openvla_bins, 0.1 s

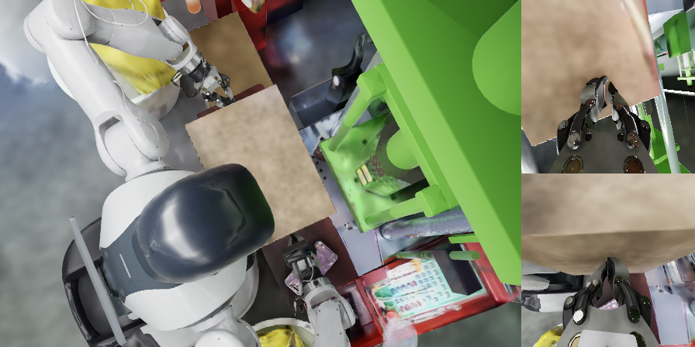R 86 175 1406, -36 -74 56, 91 -40 6, 0. L -80 -197 1436, 65 60 47, 74 -65 -19, 0. Camera 1691, 0 -15 -99

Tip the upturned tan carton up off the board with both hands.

128 128 127 128 128 128 0 128 128 125 128 128 128 0
